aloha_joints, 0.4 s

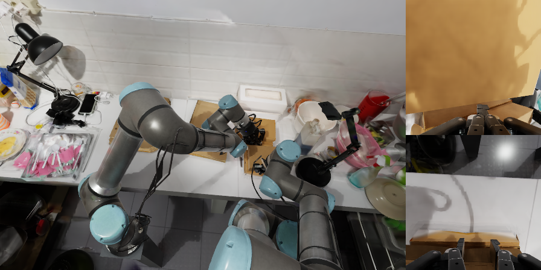R joints 65 -119 154 -136 -85 -25, 304 -274 81, 21 0 -98, -1 100 0, 40. L joints 40 -51 96 -160 -124 117, 454 -264 73, -20 -63 -75, 16 -78 61, 0. Camera -165 -1 1015, 57 2 -82, 7 -100 2
[0.690, -0.896, 1.683, -2.799, -2.156, 2.036, 0.00, 1.139, -2.080, 2.686, -2.369, -1.488, -0.428, 0.45]

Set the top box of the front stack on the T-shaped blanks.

[0.687, -0.895, 1.694, -2.813, -2.154, 2.031, 0.00, 1.145, -2.057, 2.687, -2.393, -1.490, -0.421, 0.46]
